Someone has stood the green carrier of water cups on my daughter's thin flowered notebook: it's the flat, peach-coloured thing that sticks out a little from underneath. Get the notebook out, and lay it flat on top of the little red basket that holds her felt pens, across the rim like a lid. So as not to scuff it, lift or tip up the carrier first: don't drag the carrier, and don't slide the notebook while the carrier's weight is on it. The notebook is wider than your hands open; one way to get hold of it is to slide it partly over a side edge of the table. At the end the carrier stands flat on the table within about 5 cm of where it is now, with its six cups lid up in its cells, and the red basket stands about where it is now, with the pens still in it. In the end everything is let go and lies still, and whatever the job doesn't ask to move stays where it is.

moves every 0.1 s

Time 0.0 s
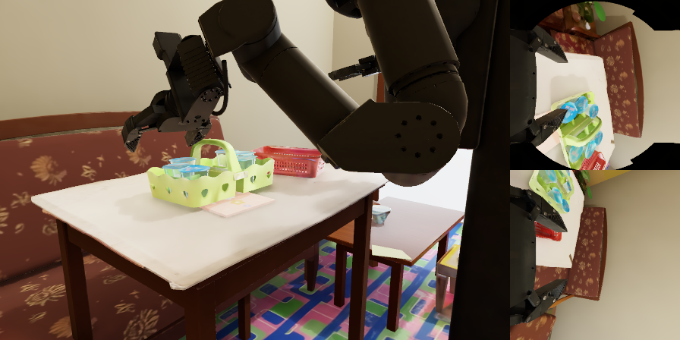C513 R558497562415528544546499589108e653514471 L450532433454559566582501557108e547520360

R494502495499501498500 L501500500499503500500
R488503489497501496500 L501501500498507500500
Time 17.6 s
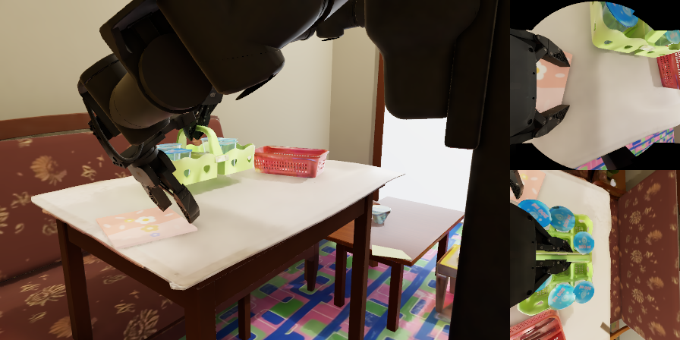C513 R457536504465588531567500575017e551456523 L462569433533587536572502430094e493488346

L485504480498498501500
L486505483497498501500
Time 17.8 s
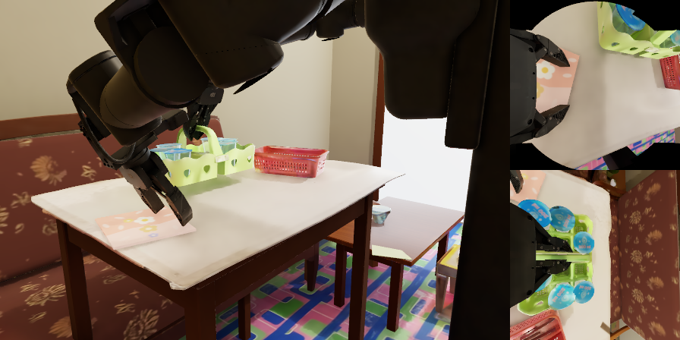C513 R457536504465588531567500575017e551456523 L459569430532587536572502431094e493487345

L493505489
L492503489498498501500
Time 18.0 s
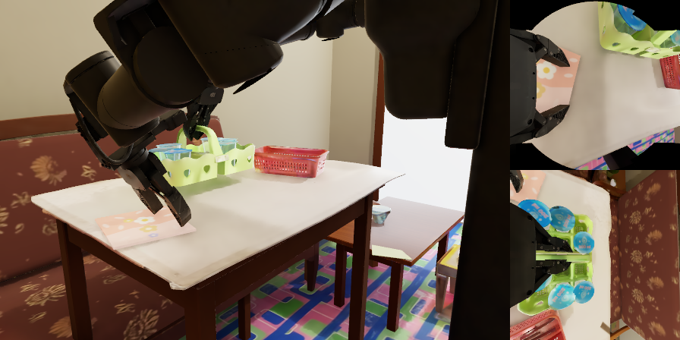C513 R457536504465588531567500575017e551456523 L458569429532587536572502431094e493487345

L492503488498498501500
L493502490
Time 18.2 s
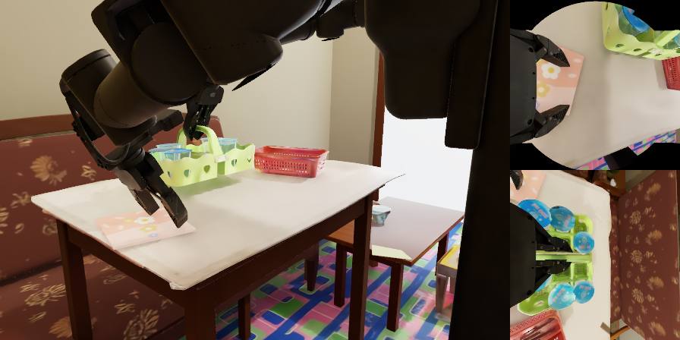C513 R457536504465588531567500575017e551456523 L457569428532588536573502432094e493486345

L494501492
L494500491
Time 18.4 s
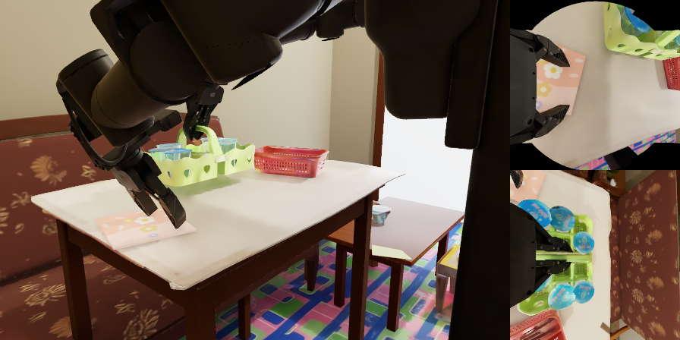C513 R457536504465588531567500575017e551456523 L456569426531588536573501432094e493486345

L494501492499499500500
L497501496
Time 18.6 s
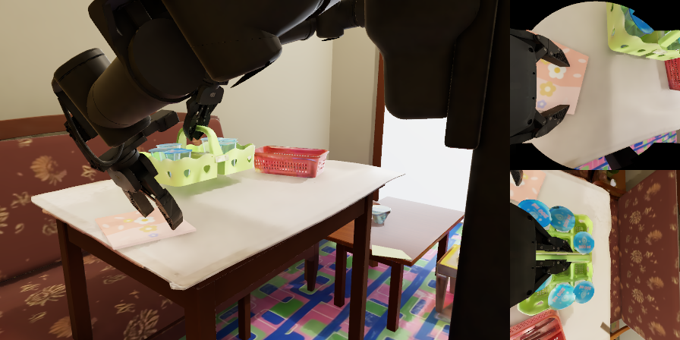C513 R457536504465588531567500575017e551456523 L455569425531588536574501432094e492486345

hold
hold
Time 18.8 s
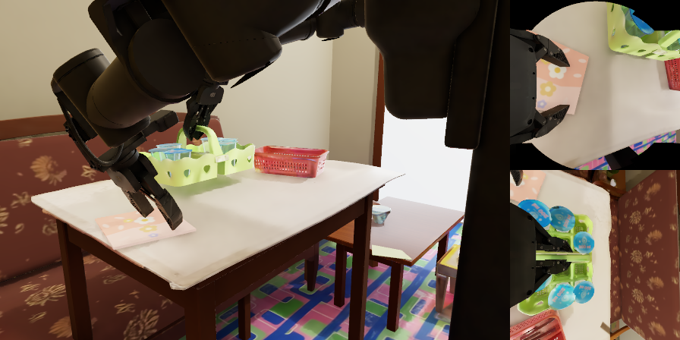C513 R457536504465588531567500575017e551456523 L455569425531588536574501432094e492486345

hold
L500500500
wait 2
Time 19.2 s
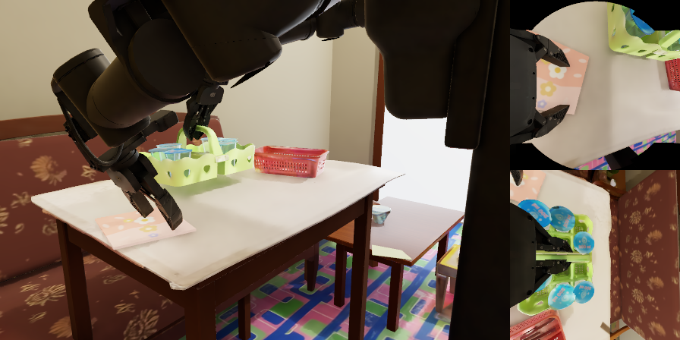C513 R457536504465588531567500575017e551456523 L455569425531588535574501433094e492485345

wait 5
L503492502499501501500
L507484505498503503500
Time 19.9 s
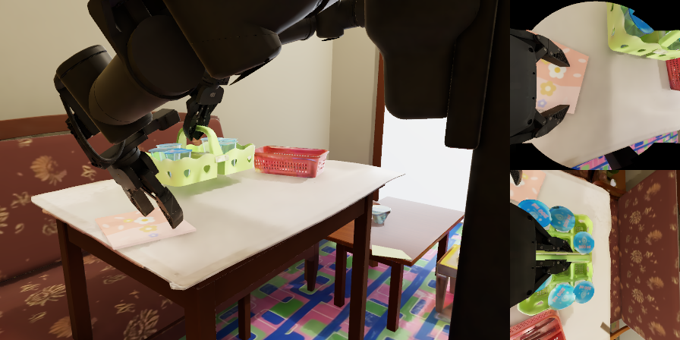C513 R457536504465588531567500575017e551456523 L456568425530589534573501432094e492484344

L511485511495507507500
L513493514492509510500
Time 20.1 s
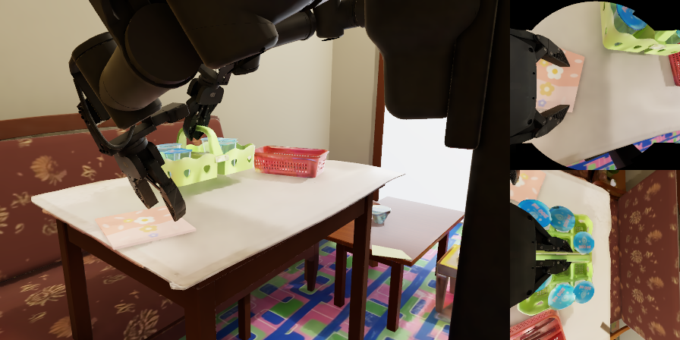C513 R457536504465588531567500575017e551456523 L457565427526593527570502428094e491483344

L519497521489512512500
L521499525488513513500
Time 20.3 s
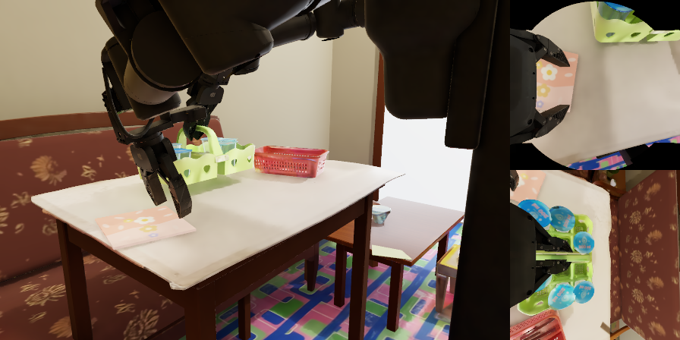C513 R457536504465588531567500575017e551456523 L460566430518597516564500423094e490485347

L520500526491513511500
L516502521492511510500
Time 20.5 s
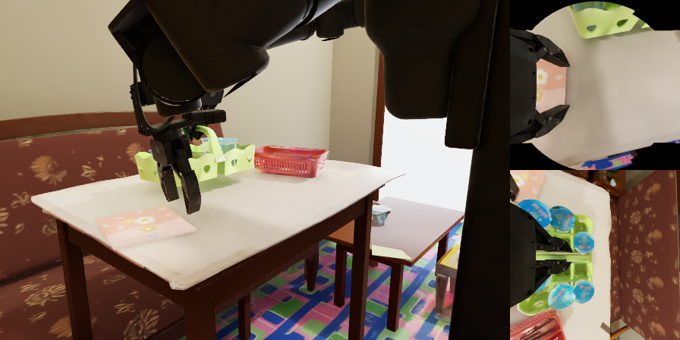C513 R457536504465588531567500575017e551456523 L463566434511599507557500418094e489489351

L511506513495506506500
L510510510499503501500
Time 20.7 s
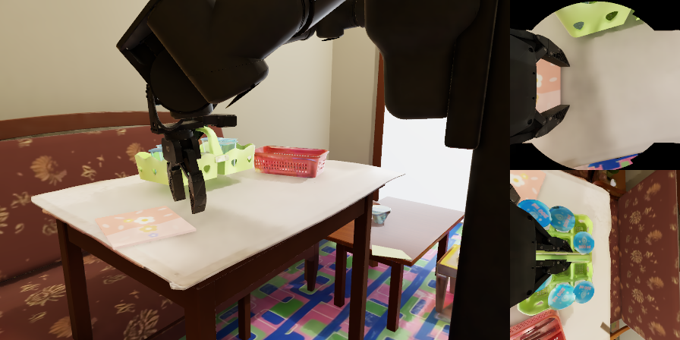C513 R457536504465588531567500575017e551456523 L465567436507600504554499416094e489492354

L503513503
L502514502
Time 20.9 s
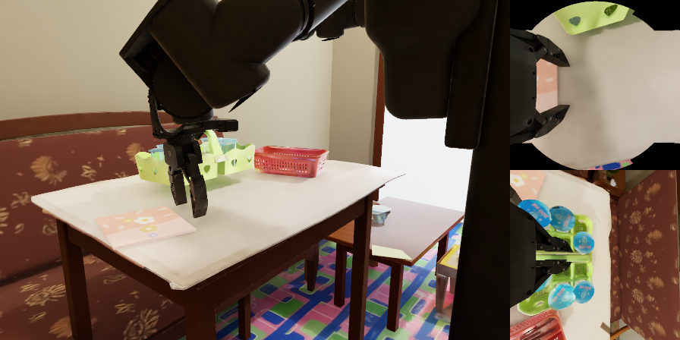C513 R457536504465588531567500575017e551456523 L465570437507600504554499416094e489493354

L501508501
L502503501
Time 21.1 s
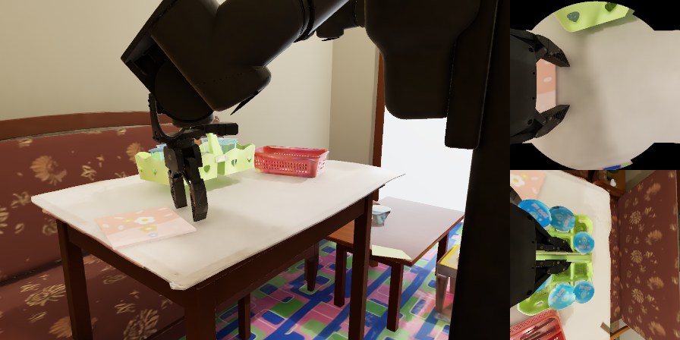C513 R457536504465588531567500575017e551456523 L465571437508600504554499416094e490493355

hold
hold
L500501500
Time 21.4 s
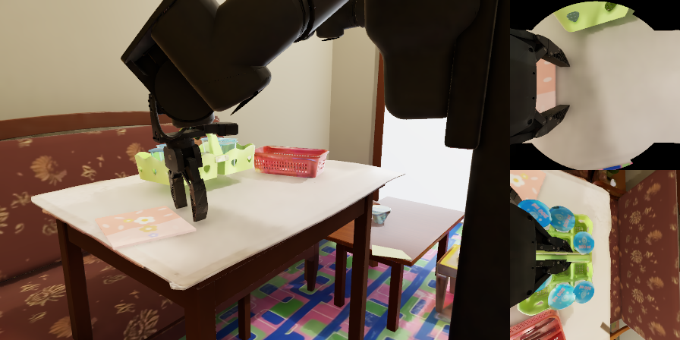C513 R457536504465588531567500575017e551456523 L465571437508600504554499416094e490493355

L499504499
L496505497
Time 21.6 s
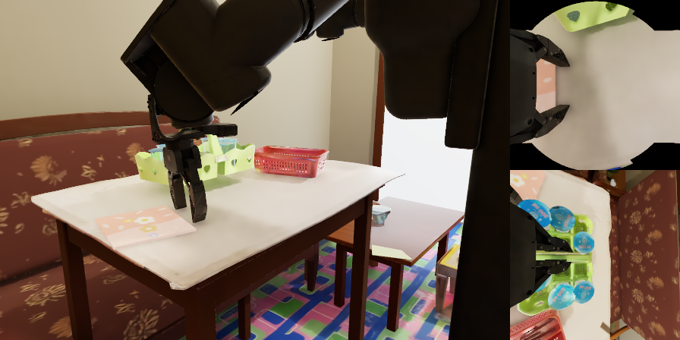C513 R457536504465588531567500575017e551456523 L465572437508600504553500415095e490493355

L495505496
L494503494
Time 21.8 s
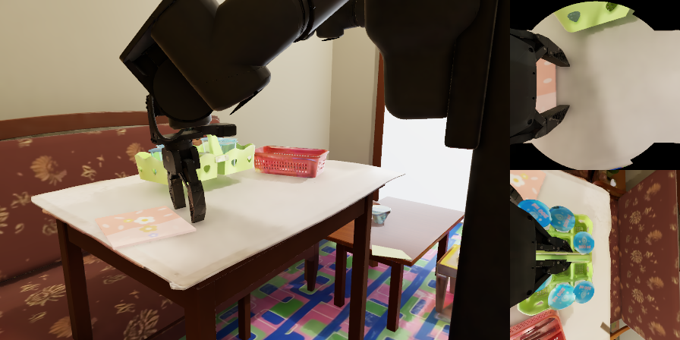C513 R457536504465588531567500575017e551456523 L464572437508600505553500415096e489493355

L493502492
L489501491500496500500
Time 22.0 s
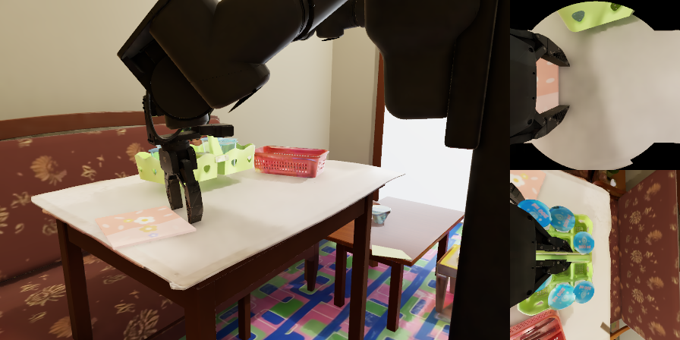C513 R457536504465588531567500575017e551456523 L463572436508600505554500416096e489492354

L488500492500493500500
L486502492499492500500
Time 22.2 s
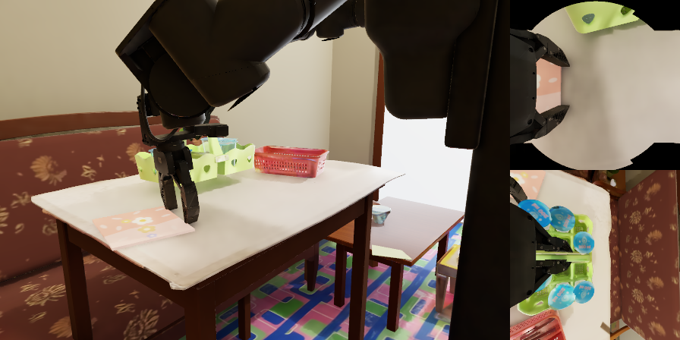C513 R457536504465588531567500575017e551456523 L460572435508600505558500418095e489492354

L487503493499493500500
L485503494500492500500
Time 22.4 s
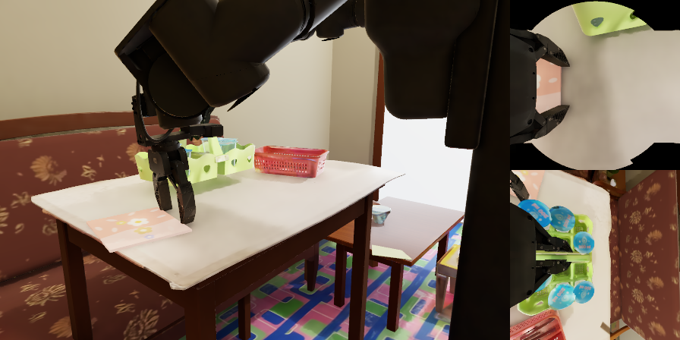C513 R457536504465588531567500575017e551456523 L458572434507600506561500421096e489492354

L485502493500492500500
L483501492500490500500
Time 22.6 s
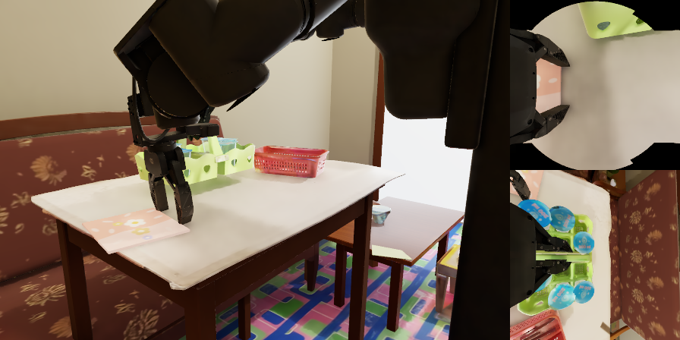C513 R457536504465588531567500575017e551456523 L456572433507600506565500424095e489492354

L481502491499491501500
L492501495499496500500
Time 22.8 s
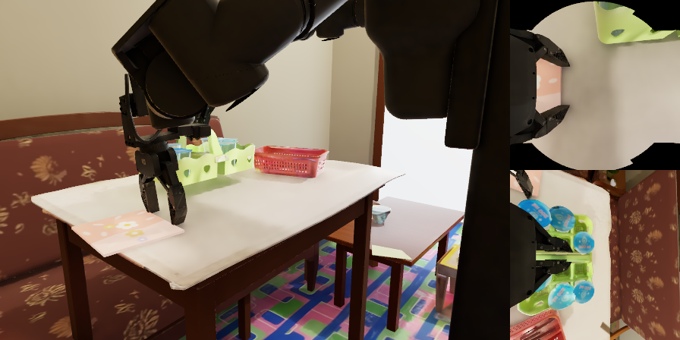C513 R457536504465588531567500575017e551456523 L453572432507600506569500427095e489492354

L493501496500496500500
L492502496500495500500
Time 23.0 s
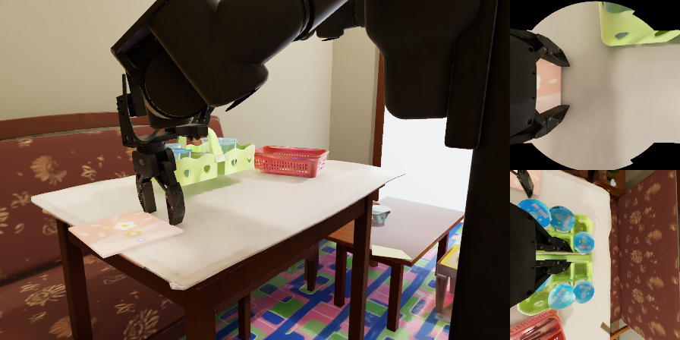C513 R457536504465588531567500575017e551456523 L452572431507600507570500429095e489492354

L492503496500496500500
L493502496499496500500
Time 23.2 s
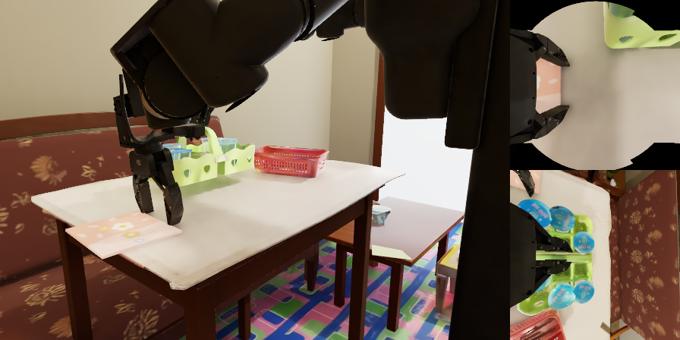C513 R457536504465588531567500575017e551456523 L450572431507600507572500431096e489492354

L494501496
L496500497
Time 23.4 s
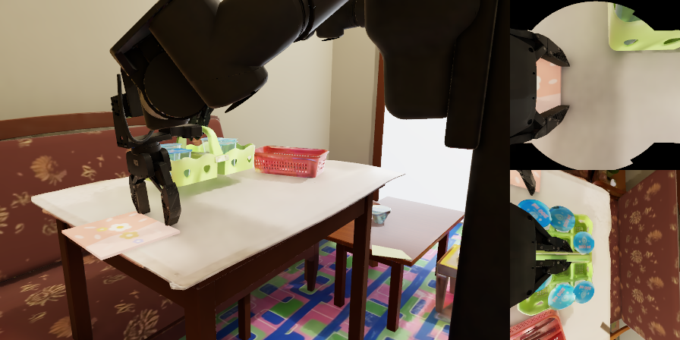C513 R457536504465588531567500575017e551456523 L449572431506600506573500432096e489492355

L496500497500498500500
L494500497500497500500
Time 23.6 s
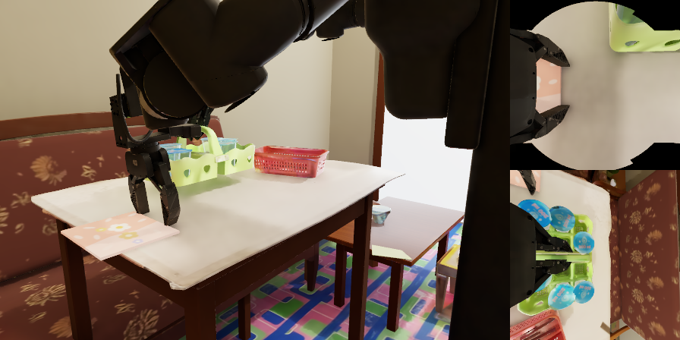C513 R457536504465588531567500575017e551456523 L449572430506600507574500433095e489492355

L495500497500497500500
L498500498
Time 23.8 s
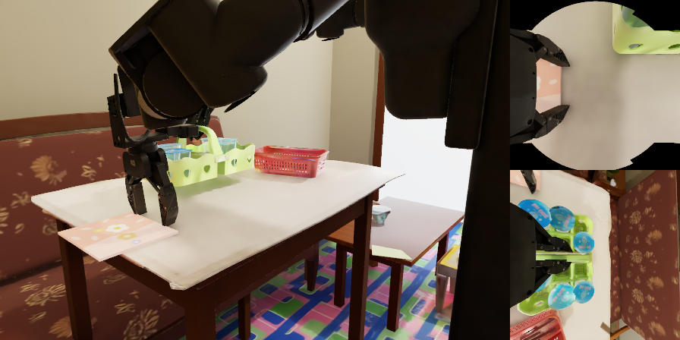C513 R457536504465588531567500575017e551456523 L448572430506600507575500434095e489492355

L499501499
hold
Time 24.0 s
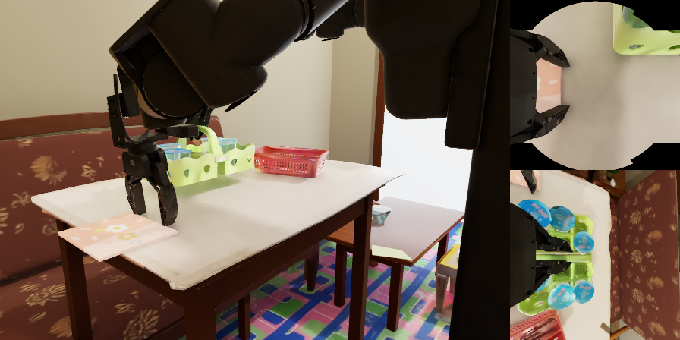C513 R457536504465588531567500575017e551456523 L448572430506600507575500434095e489492355

hold
L500500500
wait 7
R505500492 L502489502
R510501485 L503477503
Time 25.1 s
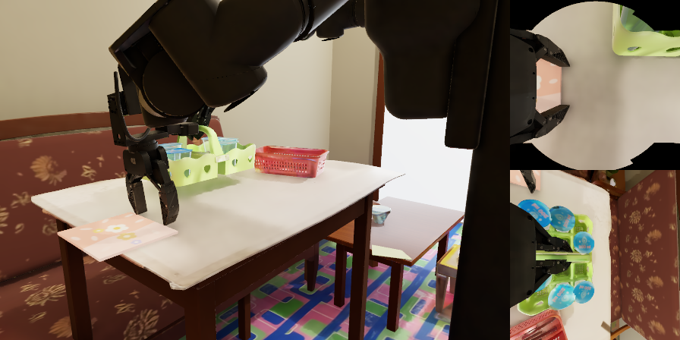C513 R458535503465588532567500574017e551456523 L449570430507600506576499435095e489492354

R518502473 L501471500503497497492
R523503467 L499471496505493494492
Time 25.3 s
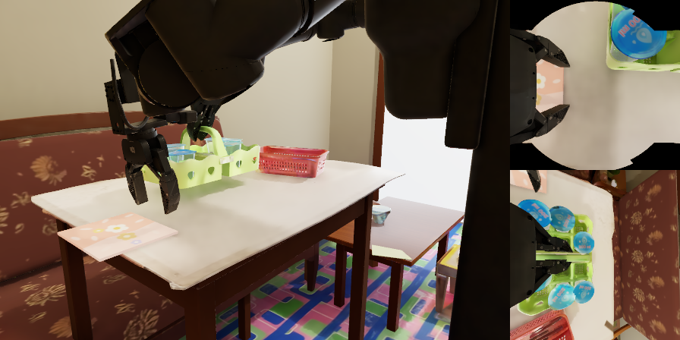C513 R462535498465588532567500574017e551457523 L449564430510599509578498437091e488490353

R524504465 L497476485507487489478
R522505466 L497480479509483485482
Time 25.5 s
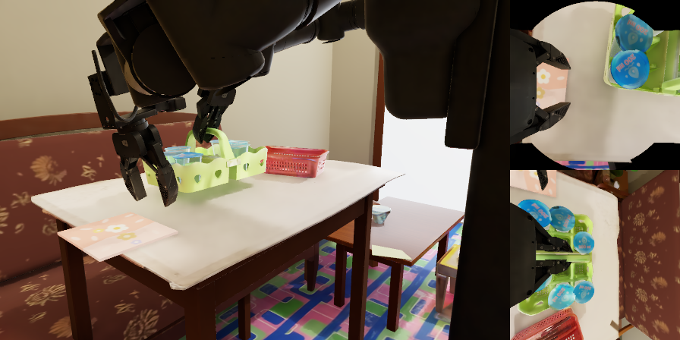C513 R466536491465588532567500574017e551458523 L450559428519597517583493445080e489487349

R516507476 L493483472509480484472
R511511483 L494485472509479483480
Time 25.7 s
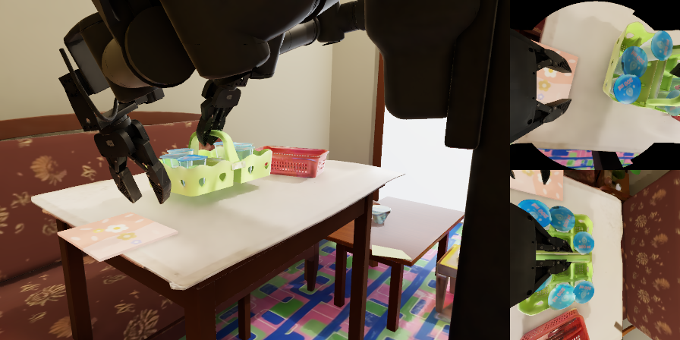C513 R469537487465588531567500574017e551459522 L449556423528592527589486457065e491485346

R507515493 L494488472510480483481
R504517496 L495491473510480483489
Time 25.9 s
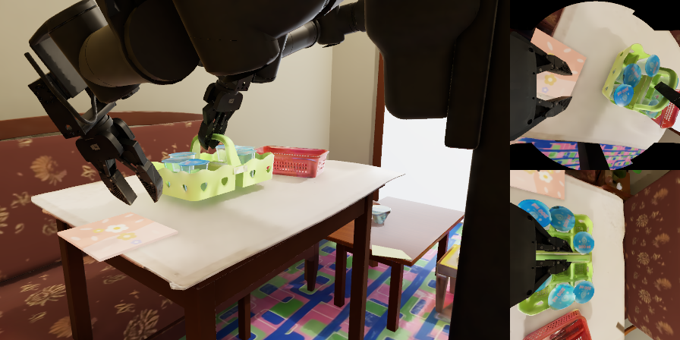C513 R470540486465588531567500574017e551461522 L448553417534586538592477469054e494484343

R502517498 L496495475510480482493e512501490
R501515499 L497497476510480482500e511503492
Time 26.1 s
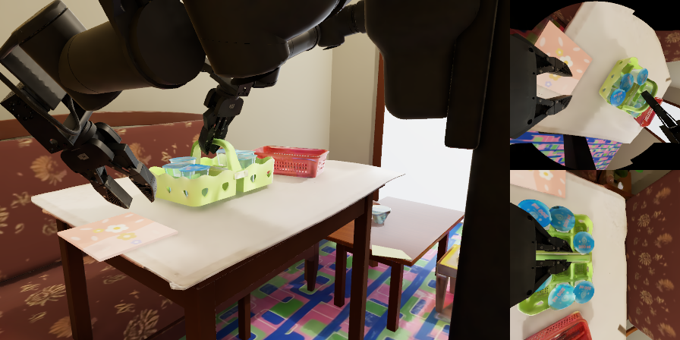C513 R470542485465588531567500575017e551462521 L447552413539577550592466480050e496485341

R501509500 L497498475510480482500
R502506500 L497499475510480482500
